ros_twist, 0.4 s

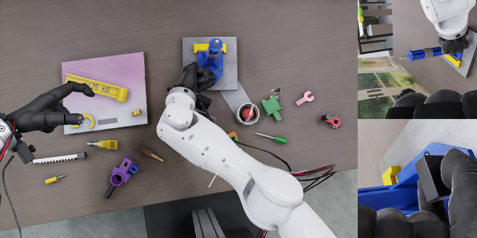R 546 -76 39, -7 -52 -85, -99 13 0, 13, tips 16 -129 192, 16 -156 187, -3 -123 118, 10 -123 107, 23 -120 99. L 450 239 387, -28 -96 -6, 66 -15 -74, 74, tips -50 97 200, -42 187 201, -27 122 116, -12 121 111, 6 120 104. Camera 347 50 1167, 8 -1 -100, -16 -99 0

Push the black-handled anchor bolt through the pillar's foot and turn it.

right_twist: {linear: {x: 0.002, y: 0.003, z: 0.002}, angular: {x: 0.03, y: 0.00, z: 0.00}}
right_gripper: {position: 0.026}
right_thumb: {thumb_x: -0.010, thumb_y: 0.012, thumb_z: 0.007}
right_index: {index_x: -0.005, index_y: -0.012, index_z: 0.007}
right_middle: {middle_x: 0.000, middle_y: 0.000, middle_z: 0.000}
right_ring: {ring_x: 0.000, ring_y: 0.000, ring_z: 0.000}
right_little: {little_x: 0.000, little_y: 0.000, little_z: 0.000}
left_twist: {linear: {x: 0.000, y: 0.000, z: 0.000}, angular: {x: 0.00, y: 0.00, z: 0.00}}
left_gripper: {position: 0.075}
left_thumb: {thumb_x: 0.000, thumb_y: 0.000, thumb_z: 0.000}
left_index: {index_x: 0.000, index_y: 0.000, index_z: 0.000}
left_middle: {middle_x: 0.000, middle_y: 0.000, middle_z: 0.000}
left_ring: {ring_x: 0.000, ring_y: 0.000, ring_z: 0.000}
left_little: {little_x: 0.000, little_y: 0.000, little_z: 0.000}
